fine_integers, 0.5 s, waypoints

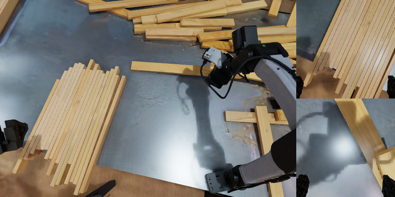R 407 -314 135, 28 17 -94, 69 -72 8, 80. L 272 353 308, 45 -1 -89, -2 -100 0, 94. Camera 141 6 750, 32 -7 -94, -18 -98 1
40695,-31364,13501,-28228,-11568,-5098,8031,27228,35338,30807,30544,-296,7297,9400

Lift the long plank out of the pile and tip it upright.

47565,-28626,7258,-24981,-17174,-4554,8008,27227,35338,30808,30544,-297,7297,9400
